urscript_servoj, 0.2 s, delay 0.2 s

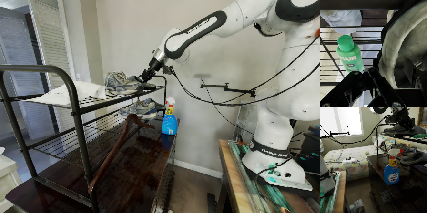R joints 4 -2 -7 -121 7 157 -12, 681 -36 359, 60 3 -80, -6 100 0, 44. Camera 324 576 405, 34 -90 -28, -93 -36 4
servoj([0.0699, -0.0270, -0.1279, -2.1163, 0.1244, 2.7391, -0.2101])
rq_move(129)

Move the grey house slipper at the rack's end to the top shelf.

servoj([0.0551, -0.2494, -0.1215, -2.1689, 0.0567, 2.5713, -0.1657])
